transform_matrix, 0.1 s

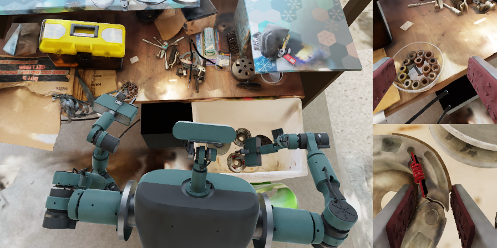R 356 -243 -321, -2 62 -79, 100 2 -1, 28. L 451 315 123, 82 -16 -55, -29 -94 -16, 56. Camera -9 30 1100, 35 2 -94, 9 -100 1
right matrix: -0.005 1.000 -0.020 0.356 0.787 0.016 0.617 -0.243 0.617 -0.013 -0.787 -0.321; gripper: 0.028
left matrix: 0.493 -0.294 0.819 0.451 -0.294 -0.942 -0.161 0.315 0.819 -0.162 -0.551 0.123; gripper: 0.056

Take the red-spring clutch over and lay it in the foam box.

right matrix: -0.002 1.000 -0.018 0.356 0.788 0.013 0.616 -0.243 0.616 -0.013 -0.787 -0.321; gripper: 0.000
left matrix: 0.493 -0.294 0.819 0.451 -0.294 -0.942 -0.161 0.315 0.819 -0.161 -0.551 0.123
